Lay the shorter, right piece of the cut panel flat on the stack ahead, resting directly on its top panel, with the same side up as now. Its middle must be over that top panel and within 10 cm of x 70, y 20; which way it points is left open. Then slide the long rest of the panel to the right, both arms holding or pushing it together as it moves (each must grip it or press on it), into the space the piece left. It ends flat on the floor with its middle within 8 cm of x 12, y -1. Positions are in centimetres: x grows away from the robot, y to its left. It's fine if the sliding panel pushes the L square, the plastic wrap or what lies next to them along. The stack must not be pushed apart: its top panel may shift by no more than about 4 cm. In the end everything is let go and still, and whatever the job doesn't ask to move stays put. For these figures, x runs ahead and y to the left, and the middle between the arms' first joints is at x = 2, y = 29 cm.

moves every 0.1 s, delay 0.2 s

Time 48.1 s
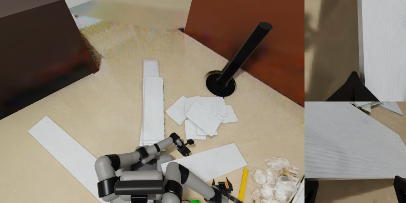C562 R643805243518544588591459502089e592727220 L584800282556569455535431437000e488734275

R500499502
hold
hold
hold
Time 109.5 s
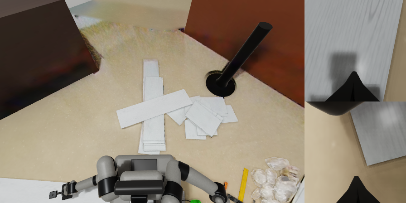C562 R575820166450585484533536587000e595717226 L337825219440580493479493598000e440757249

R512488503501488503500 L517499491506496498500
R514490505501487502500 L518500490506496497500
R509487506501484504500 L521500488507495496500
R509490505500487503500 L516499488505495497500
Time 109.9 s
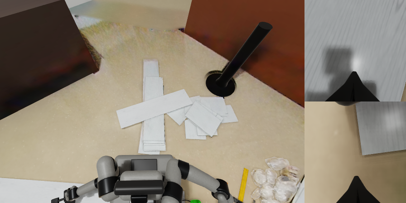C562 R580815169449583478517535592000e597712230 L345824211444583493471489595000e443757248

R510492509500487503500 L516500489506496498500
R505490511499484505500 L519499488507495497500
R505493512500488503500 L517499488505496498500
R505495516500488502500 L517500487505495498500
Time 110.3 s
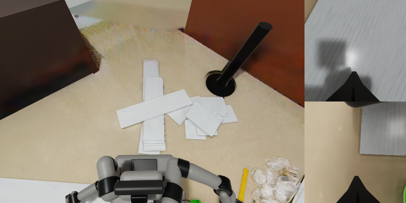C562 R581811173448580469497534594000e598706234 L353824203449586493462485591000e445758247

R500494518498484505500 L519500488508494497500
R499497520499488504500 L516499489506496497500
R501499524500488503500 L514497488505496498500e505503487
R496497524498485505500 L516497486506495498500e505503486
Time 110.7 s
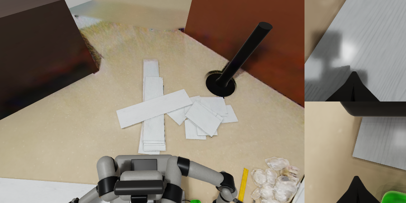C562 R580809181449577461479533592000e599699238 L362824194455589494453482586000e446758244

R495498522499488504500 L517499483504495497500
R497500525500488504500 L519500482504495497500
R496498524498485505500 L519500485506494497500
R496499523499488504500 L514500489506495497500
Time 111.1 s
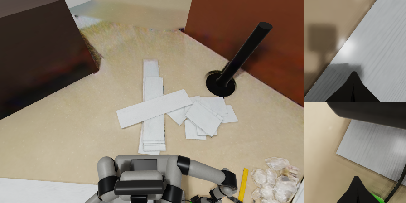C562 R578809192451573452462531587000e599694241 L369823186458591495446480582000e448759239

R496502527500488504500 L513498486505496498500
R493501525498485505500 L513498486506495499500e502501483
R492502523499488505500 L513499487505495499500e504501484
R490515522501491503500 L513504487503497497500
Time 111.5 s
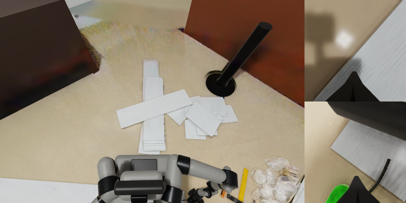C562 R576807201456569442445530578000e599692242 L377823180463593497438477575000e448759236

R488523513499492502500 L509509494504498498500
R483528514498492503500 L507511495504497498500
R487530510499495502500 L501509498
R488529500 L496509503
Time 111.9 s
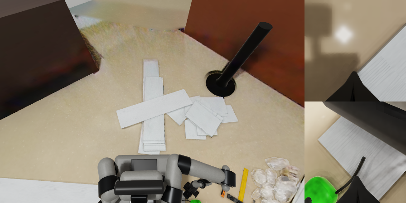C562 R571813211460567437434526570000e599696243 L384825173467594498433478571000e450759230

R491525493 L495509506e505501494
R492521494 L495508506e506501493
R497514496e499514493 L499506504
R499512494e500512493 L502510504
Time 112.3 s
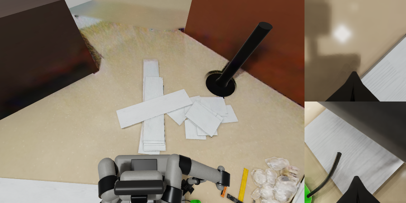C562 R566823213460566436432524569000e598707243 L383827172466594499432476569000e450759228

R499510488 L499512507
R501510485497500498500 L497512509
R500510491 L497509508e505501494
R501508494 L496507507e506501493
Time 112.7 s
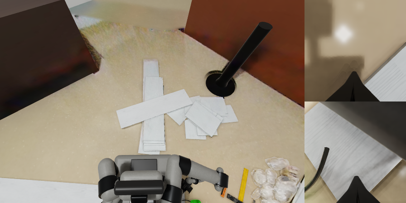C562 R565827214460566437432524569000e598711242 L384830171467594498431477569000e450760227

R502509495 L500508503
R503509494 L502509503
R502508494 L499508508
R502506494 L498507509
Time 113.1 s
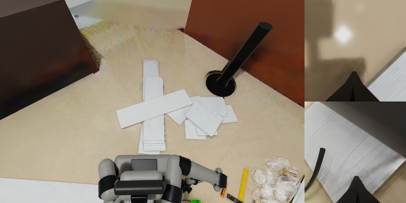C562 R564829213460566437432525569000e597713241 L384832171466594498432477569000e452760225

R502504494 L497506508
R502504493 L497506508
R502503493 L497504508e504501497
R502502493 L496503508e504501497
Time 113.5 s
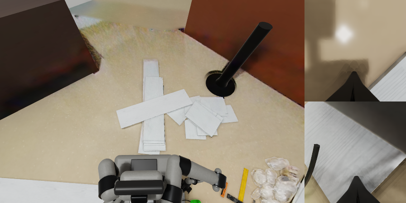C562 R564831214460567437433525570000e597715241 L384834171467594498431477569000e452760224

R502502494 L499503505
R502502494 L500502505
R501501496 L498502506
R500501498 L499501505
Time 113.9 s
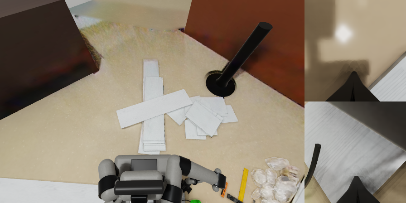C562 R565831213460566437432525569000e596715241 L384834172467594499432477569000e453760223

L498501504
L499500503
L499500502
hold
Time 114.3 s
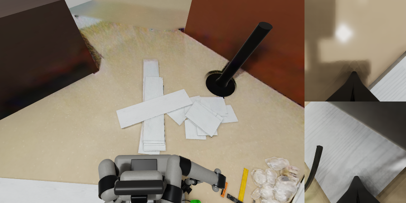C562 R565832212461566436432526569000e596716240 L384835172467594499432477569000e453760223

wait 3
L500501504500500498500
L500502508500500496500
L500502512500500495500
L498500515501500495500
